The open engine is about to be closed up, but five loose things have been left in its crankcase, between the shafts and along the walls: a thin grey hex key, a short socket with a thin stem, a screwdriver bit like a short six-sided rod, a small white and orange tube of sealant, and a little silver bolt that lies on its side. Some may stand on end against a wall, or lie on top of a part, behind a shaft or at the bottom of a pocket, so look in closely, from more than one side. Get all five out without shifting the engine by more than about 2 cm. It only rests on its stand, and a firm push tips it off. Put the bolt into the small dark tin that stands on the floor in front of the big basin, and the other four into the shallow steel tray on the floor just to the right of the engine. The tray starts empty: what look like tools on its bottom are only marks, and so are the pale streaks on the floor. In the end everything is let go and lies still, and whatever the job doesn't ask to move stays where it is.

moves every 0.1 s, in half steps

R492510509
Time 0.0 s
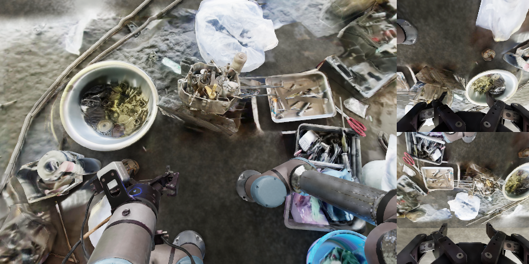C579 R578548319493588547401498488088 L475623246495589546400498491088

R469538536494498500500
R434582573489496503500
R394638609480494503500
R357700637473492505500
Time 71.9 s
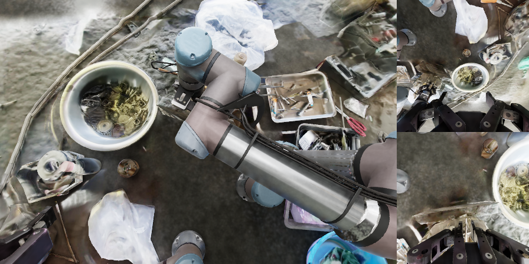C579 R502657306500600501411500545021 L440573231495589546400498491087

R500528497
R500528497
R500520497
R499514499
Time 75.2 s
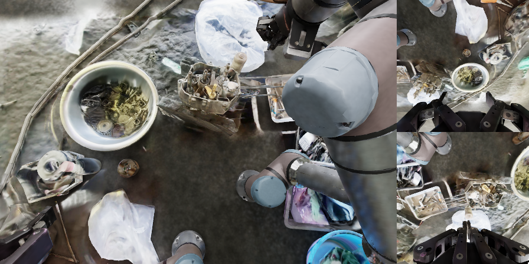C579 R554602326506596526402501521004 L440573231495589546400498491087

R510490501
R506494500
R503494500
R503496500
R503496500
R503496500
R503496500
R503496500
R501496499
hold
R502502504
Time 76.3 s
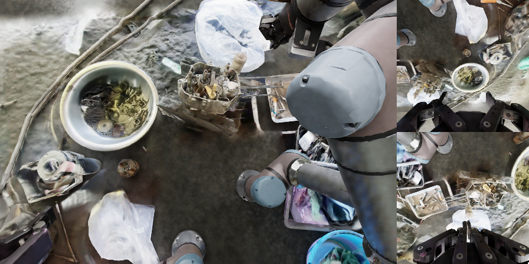C579 R555601326506596527402500520004 L440573231495589546400498491087

R505518518
R511542541
R523576566497500500497
R538610591
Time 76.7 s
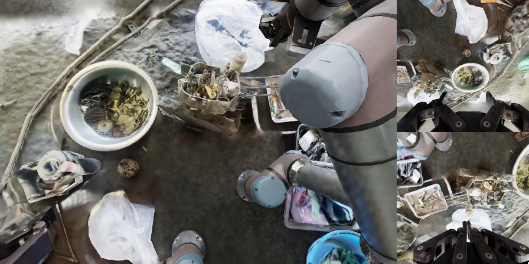C579 R557605330506596527402500520004 L440573231495589546400498491087

R560642611494500500497
R586674625494502500497
R617704630494502500497
R600666597
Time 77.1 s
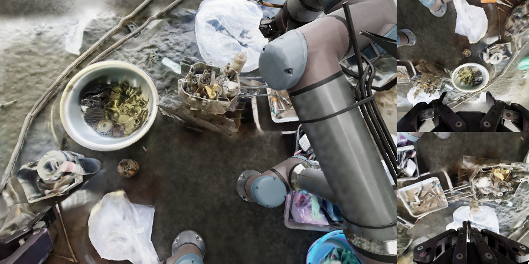C579 R566623344506597525402500521004 L440573231495589546400498491087

R627684590
R654702576
R628666557
R657690546
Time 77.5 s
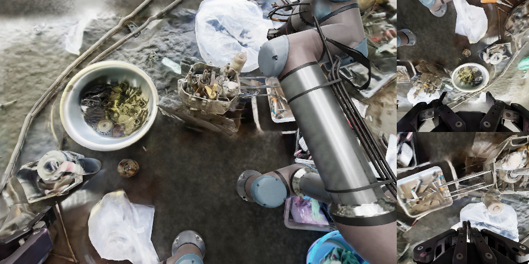C579 R582645354506597525402500521004 L440573231495589546400498491087

R682710526
R652670514
R675690492
R690700468
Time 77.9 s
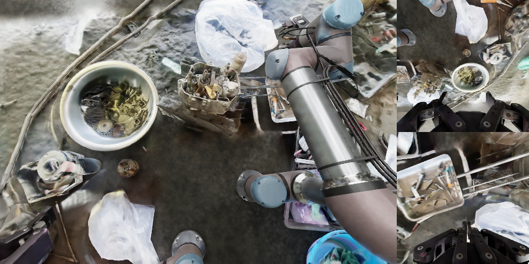C579 R602667357506597524402501521004 L440573231495589546400498491087

R653662466
R665674444
R669676420501498501497
R631640431
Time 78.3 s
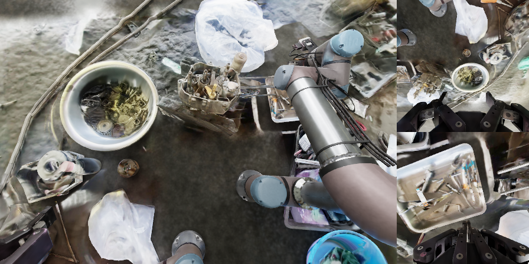C579 R622688352506597525402500521004 L440573231495589546400498491087

R633642411
R626638399
R623634387503500500497
R611624385
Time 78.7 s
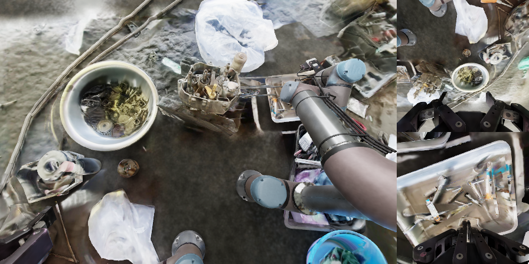C579 R638704341505596526402500521004 L440573231495589546400498491087

R590604395
R564576417
R538550445
R520530467
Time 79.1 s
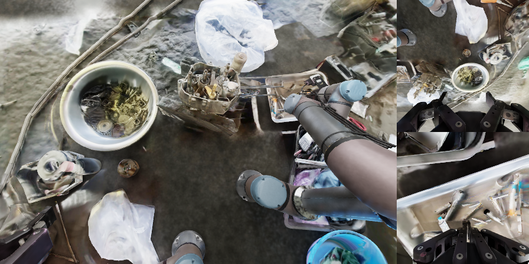C579 R647714330506596527402500521004 L440573231495589546400498491087

R509518481
R504510490
R500508494
R498506496
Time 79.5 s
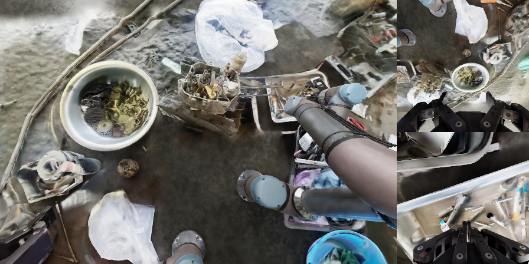C579 R648715329506596527402500521004 L440573231495589546400498491087

R499504499
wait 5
R497508500
R497516500
R497514500501500499514
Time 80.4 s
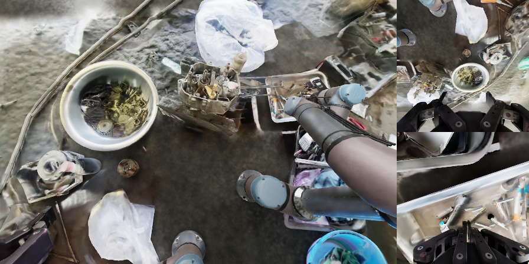C579 R648716329506596526402500521004 L440573231495589546400498491087

R497512500501500499514
R500508500501500499514
R500504500500500500514
R500494500
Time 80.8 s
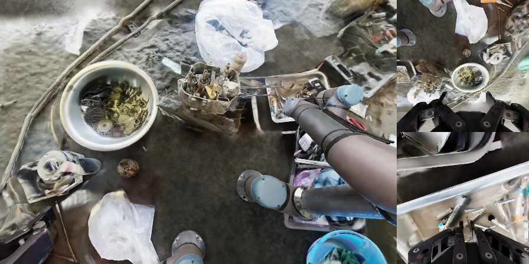C579 R648717329506596527402500521018 L440573231495589546400498491087

R500486500
R500458500500500500540
R501430501501500499540
R501396501501500499540
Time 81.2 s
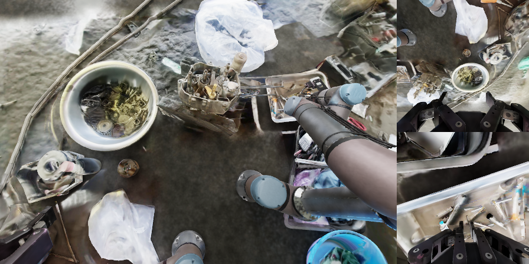C579 R648714328506596526402500521024 L440573231495589546400498491087

R501370501501500499540
R501354501500500500540
R500346500500500500540
R500362500500500500530
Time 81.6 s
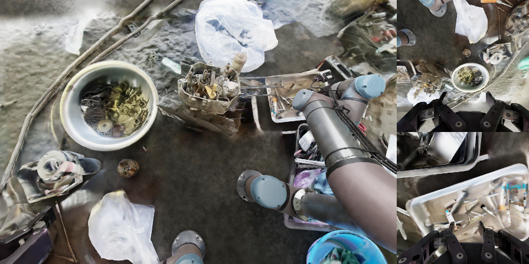C579 R648698329506596526402500521063 L440573231495589546400498491087

R500380500500500500530
R500416500500500500520
R500446500500500500505
R500468500
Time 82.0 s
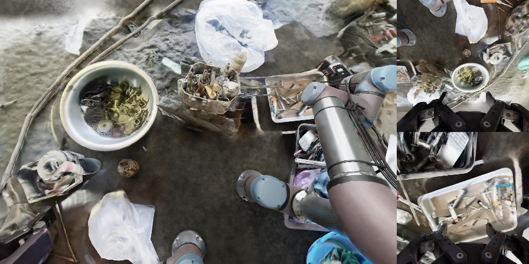C579 R648687329506596526402500521088 L440573231495589546400498491087

R500482500
R500490500
hold
hold
